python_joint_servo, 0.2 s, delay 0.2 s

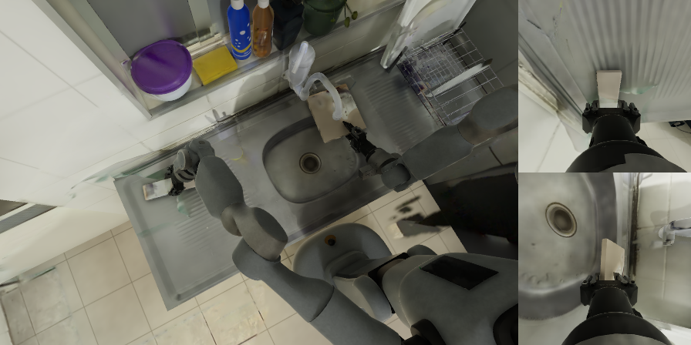R joints -154 -78 53 104 81 -26 67, 555 -149 8, 87 0 -49, 49 -1 87, 39. L joints 160 64 -55 -34 -22 5 54, 655 557 15, 11 55 -83, -98 21 0, 58. Camera 362 340 1076, 17 -10 -98, -46 -89 1
right.servo_j([-2.687, -1.355, 0.923, 1.812, 1.420, -0.456, 1.170])
right.gripper.move(0.039)
left.servo_j([2.798, 1.126, -0.959, -0.590, -0.385, 0.084, 0.940])
left.gripper.move(0.058)

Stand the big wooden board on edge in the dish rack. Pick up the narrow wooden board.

right.servo_j([-2.492, -1.314, 0.939, 1.975, 1.451, -0.501, 1.124])
right.gripper.move(0.000)
left.servo_j([2.616, 1.080, -0.928, -0.806, -0.358, 0.148, 0.970])
left.gripper.move(0.017)
